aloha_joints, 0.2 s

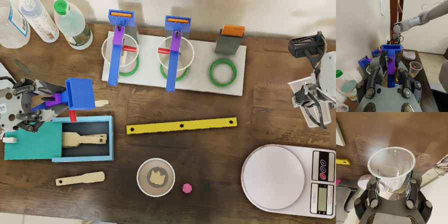R joints -15 -44 3 -76 -11 13 74, 454 -297 62, -1 -1 -100, 33 -94 1, 73. L joints 91 -35 -75 -94 69 -53 48, 345 205 270, 31 -93 17, -95 -32 1, 19. Camera 227 -1 1007, 16 2 -99, 14 -99 0
[1.595, -0.608, -1.308, -1.640, 1.210, -0.932, 0.837, 0.16, -0.258, -0.763, 0.060, -1.319, -0.195, 0.220, 1.289, 0.60]

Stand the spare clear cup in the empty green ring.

[1.595, -0.608, -1.308, -1.640, 1.210, -0.932, 0.837, 0.00, -0.274, -0.684, 0.086, -1.481, -0.203, 0.306, 1.195, 0.59]
